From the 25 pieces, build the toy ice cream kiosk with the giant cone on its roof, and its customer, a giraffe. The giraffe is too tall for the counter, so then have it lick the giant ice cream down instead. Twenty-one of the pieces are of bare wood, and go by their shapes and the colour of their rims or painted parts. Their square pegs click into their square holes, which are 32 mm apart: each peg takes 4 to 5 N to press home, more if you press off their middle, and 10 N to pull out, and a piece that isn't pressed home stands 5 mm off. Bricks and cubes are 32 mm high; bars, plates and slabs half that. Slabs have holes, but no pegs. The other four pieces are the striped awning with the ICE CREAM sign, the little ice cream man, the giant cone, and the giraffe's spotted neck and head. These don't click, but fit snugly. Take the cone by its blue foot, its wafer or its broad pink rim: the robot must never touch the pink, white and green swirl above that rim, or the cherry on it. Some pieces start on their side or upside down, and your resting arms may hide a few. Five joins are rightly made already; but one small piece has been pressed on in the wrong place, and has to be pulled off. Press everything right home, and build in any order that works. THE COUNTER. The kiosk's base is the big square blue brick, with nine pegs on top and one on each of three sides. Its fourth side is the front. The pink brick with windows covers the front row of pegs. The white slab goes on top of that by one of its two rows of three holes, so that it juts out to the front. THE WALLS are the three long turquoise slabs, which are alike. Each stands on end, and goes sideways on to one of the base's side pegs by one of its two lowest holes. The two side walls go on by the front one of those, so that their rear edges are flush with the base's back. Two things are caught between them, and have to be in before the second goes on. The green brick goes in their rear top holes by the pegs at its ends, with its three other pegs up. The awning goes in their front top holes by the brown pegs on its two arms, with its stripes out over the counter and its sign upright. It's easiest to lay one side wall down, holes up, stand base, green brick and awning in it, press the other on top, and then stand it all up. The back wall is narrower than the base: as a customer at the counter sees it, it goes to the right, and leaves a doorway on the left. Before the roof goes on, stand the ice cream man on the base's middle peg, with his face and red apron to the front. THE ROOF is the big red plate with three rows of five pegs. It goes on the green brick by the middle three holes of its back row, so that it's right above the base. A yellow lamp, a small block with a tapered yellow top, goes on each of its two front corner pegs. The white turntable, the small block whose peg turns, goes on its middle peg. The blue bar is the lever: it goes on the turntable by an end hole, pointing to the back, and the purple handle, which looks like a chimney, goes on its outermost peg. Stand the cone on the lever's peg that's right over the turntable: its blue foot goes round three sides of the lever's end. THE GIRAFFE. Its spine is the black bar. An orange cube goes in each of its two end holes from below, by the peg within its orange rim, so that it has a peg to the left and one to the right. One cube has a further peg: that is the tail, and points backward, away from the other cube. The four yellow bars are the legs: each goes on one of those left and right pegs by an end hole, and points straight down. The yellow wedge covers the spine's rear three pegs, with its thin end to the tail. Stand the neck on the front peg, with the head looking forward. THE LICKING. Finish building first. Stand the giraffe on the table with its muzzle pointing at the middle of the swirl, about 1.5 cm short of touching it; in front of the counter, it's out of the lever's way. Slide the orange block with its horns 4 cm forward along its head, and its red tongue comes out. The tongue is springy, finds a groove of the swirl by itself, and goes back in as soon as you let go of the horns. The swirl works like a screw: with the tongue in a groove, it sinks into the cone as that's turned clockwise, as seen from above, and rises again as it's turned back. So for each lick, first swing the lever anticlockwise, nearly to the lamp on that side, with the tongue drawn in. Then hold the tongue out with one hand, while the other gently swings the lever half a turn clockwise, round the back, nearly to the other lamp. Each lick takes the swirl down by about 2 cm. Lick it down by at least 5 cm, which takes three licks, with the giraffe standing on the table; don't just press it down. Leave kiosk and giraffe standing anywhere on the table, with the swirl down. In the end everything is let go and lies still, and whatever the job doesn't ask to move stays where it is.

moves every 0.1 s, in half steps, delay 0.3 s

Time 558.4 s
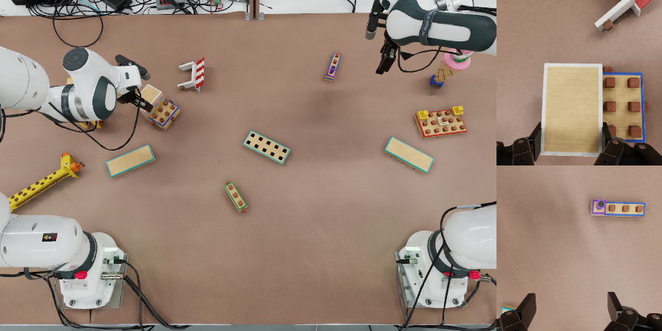C570 R599715418500600499529501596082e629603311 L397748399513597522585500448064e373603307

L498498496
L498498496
L498498496
L498498496
L498498496
L498498496
L498498496
L498498496
L498498496
L498498496
L498498496
L498498496
L498498496
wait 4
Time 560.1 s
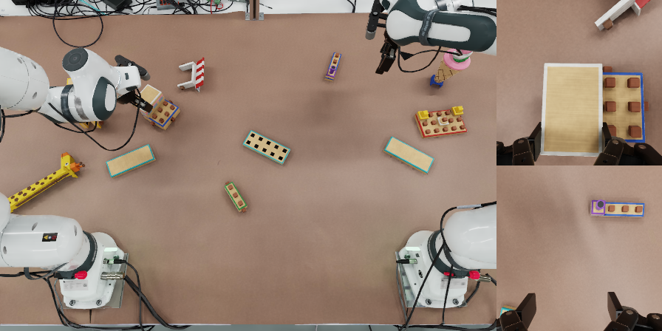C570 R599715418500600500529500596082e629603311 L396748398513597522585500448064e373603306

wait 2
L506486506
L508472510
L524462512496496496490
L540452515494492494490
L562452511484480488490
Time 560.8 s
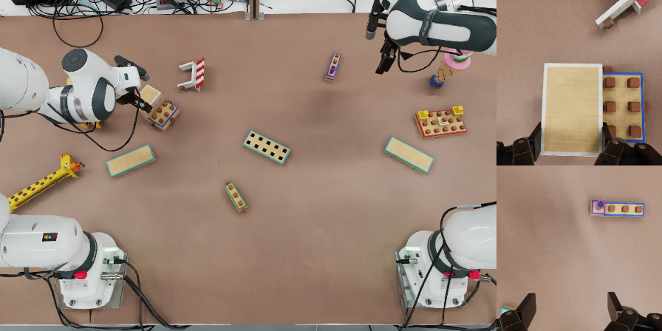C570 R599715418500600500529500596082e629603311 L396748398513597522585500448064e373602305

L578458507478468484490
L592466497472462480490
L602472490470460480490
L578480495478472484490
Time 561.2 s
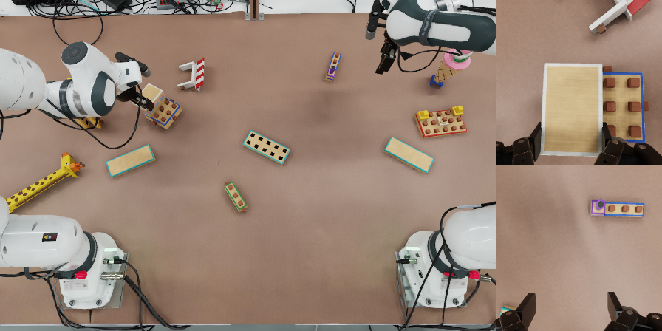C570 R599715418500600500529500596082e629603311 L402743396516597516588494454064e374601303

L578482491478472484490
L580484485474468484490
L564486493480474488490
L574484489476472486490
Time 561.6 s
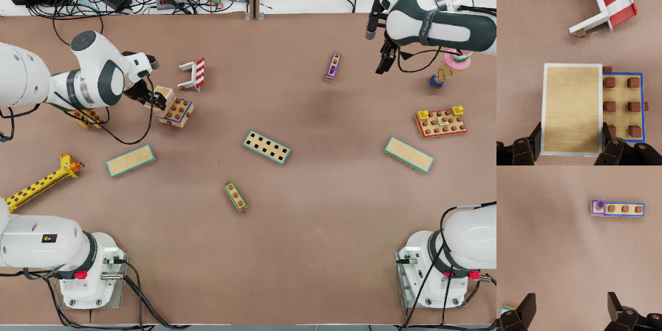C570 R599715418500600500529500596082e629603311 L413741392522597507593481469064e375601302

L582482483474468484490
L570486489478474486490
L576484485476472486490
L582484479472470484490
